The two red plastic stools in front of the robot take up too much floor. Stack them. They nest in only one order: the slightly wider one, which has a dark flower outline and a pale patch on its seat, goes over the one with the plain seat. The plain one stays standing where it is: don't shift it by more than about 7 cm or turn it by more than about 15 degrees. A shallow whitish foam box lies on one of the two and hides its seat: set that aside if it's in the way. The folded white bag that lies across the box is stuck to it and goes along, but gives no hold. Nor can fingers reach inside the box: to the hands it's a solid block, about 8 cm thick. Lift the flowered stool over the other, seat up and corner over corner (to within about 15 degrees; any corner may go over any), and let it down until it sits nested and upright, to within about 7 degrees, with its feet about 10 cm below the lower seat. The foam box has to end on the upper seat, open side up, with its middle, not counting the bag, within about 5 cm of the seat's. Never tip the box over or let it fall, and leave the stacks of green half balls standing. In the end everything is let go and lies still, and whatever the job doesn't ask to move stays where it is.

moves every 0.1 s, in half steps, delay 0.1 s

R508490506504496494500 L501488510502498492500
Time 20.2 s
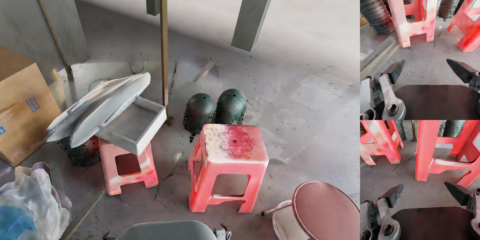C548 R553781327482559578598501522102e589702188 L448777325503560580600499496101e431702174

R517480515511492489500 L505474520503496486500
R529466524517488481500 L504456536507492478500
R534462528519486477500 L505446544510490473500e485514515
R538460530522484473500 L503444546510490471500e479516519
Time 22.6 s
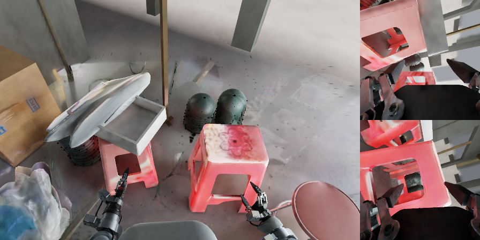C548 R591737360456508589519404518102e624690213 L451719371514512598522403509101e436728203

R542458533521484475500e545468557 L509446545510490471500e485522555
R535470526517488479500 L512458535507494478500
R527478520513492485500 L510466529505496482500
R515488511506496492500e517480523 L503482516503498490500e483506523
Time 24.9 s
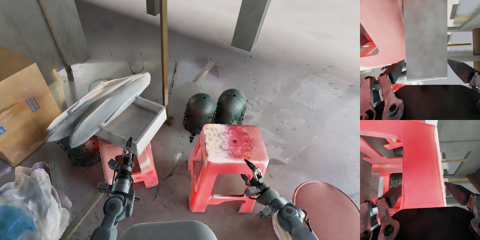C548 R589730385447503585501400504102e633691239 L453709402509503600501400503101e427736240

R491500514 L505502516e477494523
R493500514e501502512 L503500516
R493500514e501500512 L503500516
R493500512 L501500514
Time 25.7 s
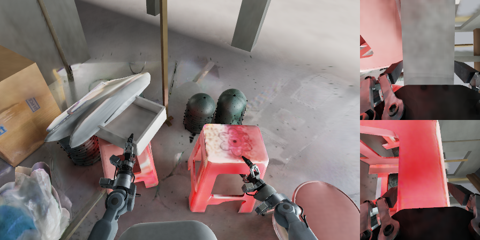C548 R586730390447502585501400503102e632693243 L454709407509503600500400503101e424735246

hold
hold
hold
R500500500500500500460 L500500500500500500460
R500500500500500500460 L500500500500500500460
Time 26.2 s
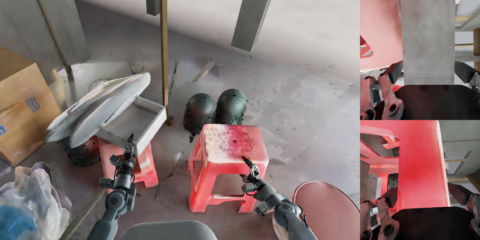C548 R586730390447502585501400503098e632693243 L454709407509503600500400503098e423735246

R500500500500500500460 L500500500500500500460
R500498500500500500460 L500504500498500500460
R500498500500500500460 L500504500498500500460
L500504500500500500460
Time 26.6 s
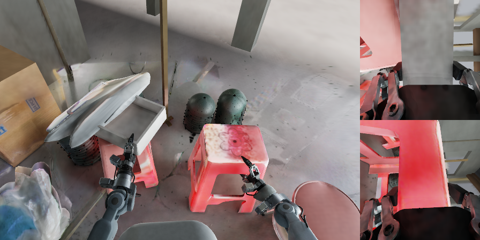C548 R586730390447503585501400503094e632693243 L454709407509503600500400503084e423735247

hold
hold
R500494500 L500496500
R500488500 L500490500
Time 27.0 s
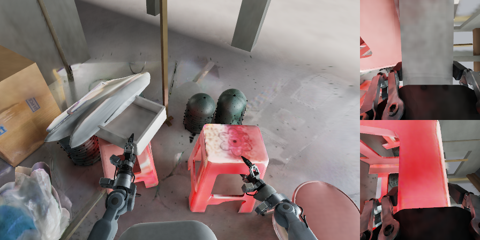C548 R586730390448503585501400504094e632693243 L454709407509503600500400503084e423735247

R500472500 L500476500
R500458500 L500462498
R498442502 L500446498
R498428504 L500432500e482492527
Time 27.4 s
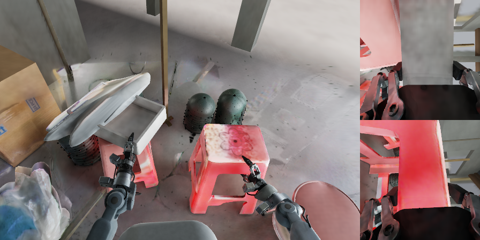C548 R587729389448505585500400506094e633691242 L454707407509505599500400505084e423734248

R498420506506500502490 L498422502506500500490e482492529
R498416508508500502490 L500418500508500500490
R496438506508500502490 L500440498508500500490
R496458506508500502490 L496460500508500500490
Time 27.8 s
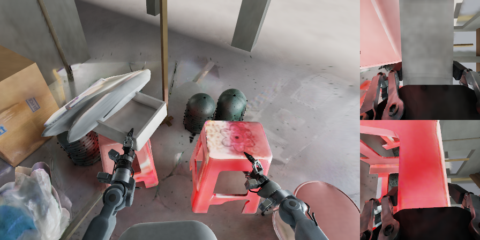C548 R587720389448506585499400507094e636684241 L455699407510506599500400506084e420733252

R498470504506500502490 L496474500
R500470506506500502490 L496476500
R498468506508500502490 L498476500
R498466508508500504490 L498476500
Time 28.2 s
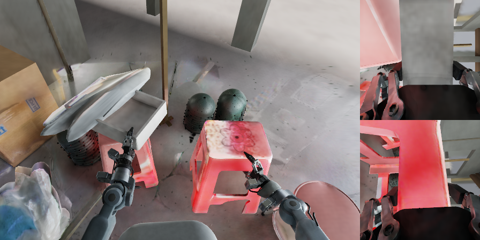C548 R587719389448507585499400507094e636683241 L455697407510505599500400505084e420733253

R498470506506500502490 L498480500
R500484502 L498486500
R500494500 L500492500
hold
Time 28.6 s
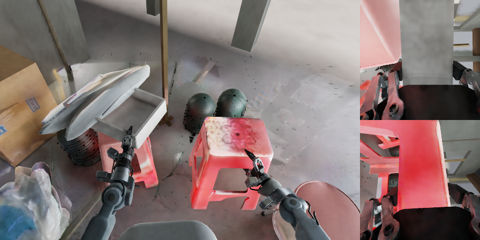C548 R586715389448504585500400505094e636683241 L454695407510503599500400503084e420733253

hold
hold
hold
R500488500 L500484500
R500474500 L498468500500502500490
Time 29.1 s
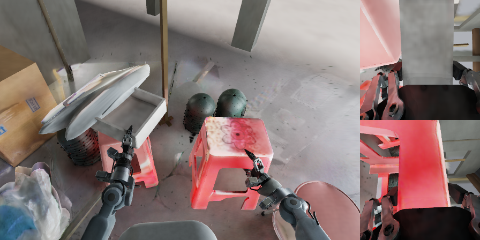C548 R586715389448504585500400505094e637683241 L454694407510503599500400503084e420733253

R500450502 L494442498500504500490
R498438502 L488426497500504500490
R498422500 L488402497502506500490
R498412498 L488388495502508500490
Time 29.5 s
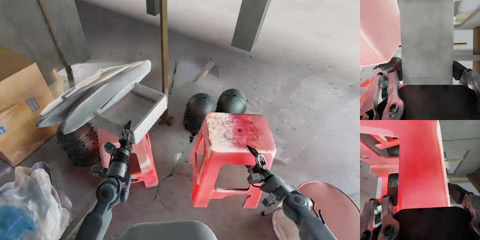C548 R587706390448504586501400505094e638679239 L454684407513505599500400505084e417731259

R496402498 L484378495504506500490
R496398498 L482374495504506500490e496474574
R498398498 L484376497502508500490e499470580
R500400498 L484374497502508498490
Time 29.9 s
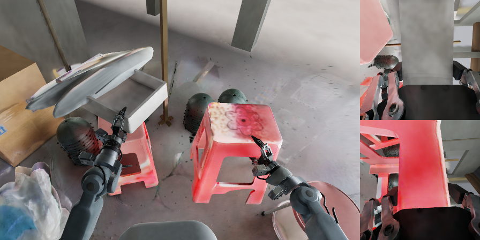C548 R586688390448504585500400505094e638677236 L452662406519505598501400505084e414725272

R498400498 L484374497504506498490
R498400498 L482376497504506500490
R500400500 L482380499502506500490
R502396502 L480380499502506500490
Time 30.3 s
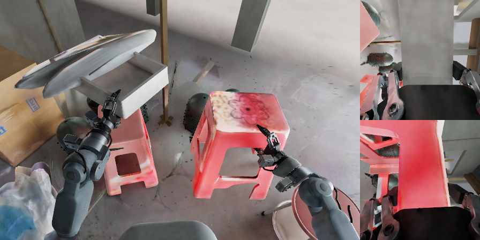C548 R586671389448504585501400506094e638677236 L451641405524504597500400504084e413717287

R502394500 L482380499502506500490
R502396500 L482382501500506500490
R500396500 L482380501500506500490
R498396502 L480380501502508500490
